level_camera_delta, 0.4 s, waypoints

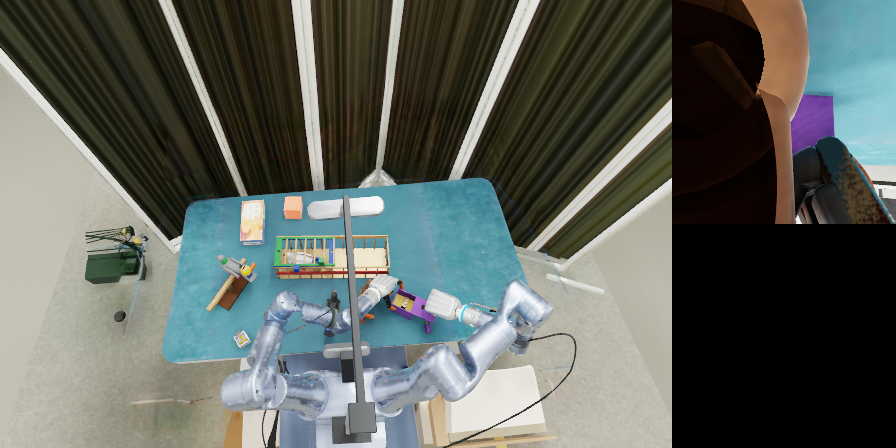R 326 1264 379, -12 96 -24, -90 0 44, 15, tips -34 96 111, -57 110 137, -43 77 79, -57 76 66, -73 78 57. L 203 1303 438, 66 65 -38, 44 8 89, 69, tips 17 82 132, 33 145 143, 30 84 80, 44 81 69, 59 84 56. Camera 1354, -2 86 51, 100 2 0

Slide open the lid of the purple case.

R510500495500500500485t500500500l500500500 L499501501501500501456t500500500i500499500l500500500
